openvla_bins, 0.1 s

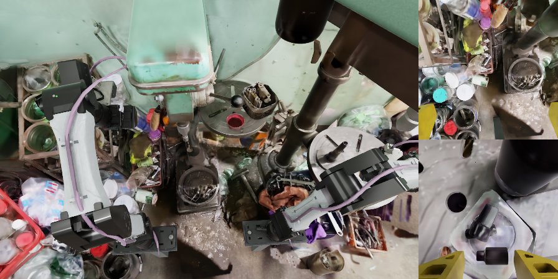R 564 122 811, 14 5 99, 96 25 -15, 41. L -279 -54 683, -2 7 100, 100 -6 2, 94. Camera 1245, 0 -52 -85

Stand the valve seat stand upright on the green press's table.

120 124 123 145 131 123 140 128 128 128 128 128 128 255
